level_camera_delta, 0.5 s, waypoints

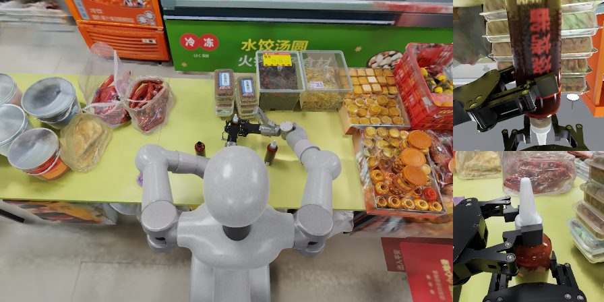R 58 1146 769, -94 25 25, 26 0 97, 49. L 53 1080 764, 16 -2 99, -99 1 16, 27. Camera 1258, 1 88 48, 100 -1 0

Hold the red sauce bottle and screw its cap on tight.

R499500499500500500484 L498508499498526501482
